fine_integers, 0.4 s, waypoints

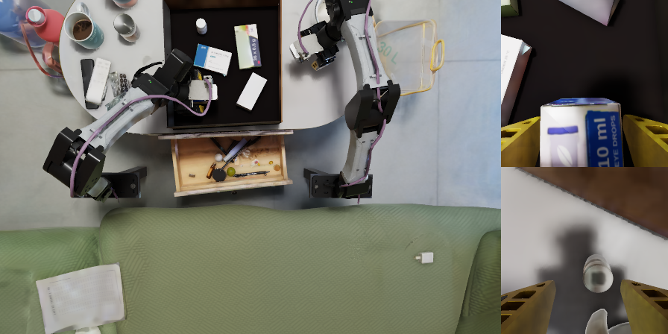R 412 -249 55, -23 28 -93, 87 48 -7, 62. L 283 83 49, 1 -49 -87, -100 -5 1, 70. Camera 151 2 1101, -8 -7 -99, 1 -100 7
41190,-24850,5468,-14343,-23920,-1740,6178,28349,8344,4938,19883,-18781,5077,7028

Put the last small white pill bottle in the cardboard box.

41442,-23529,3470,-14241,-24466,-2313,6104,28350,8344,4938,19883,-18781,5078,6996
